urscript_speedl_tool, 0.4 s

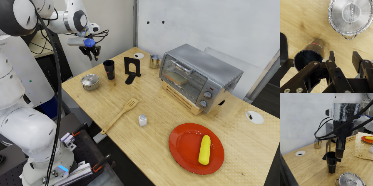R -296 549 844, 8 100 2, -97 7 24, 36. Camera 732, 0 71 70, 100 0 0

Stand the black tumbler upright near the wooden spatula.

speedl(in_tool([-0.096, -0.040, 0.040, 0.01, 0.01, 0.01]), a=5)
rq_move(151)
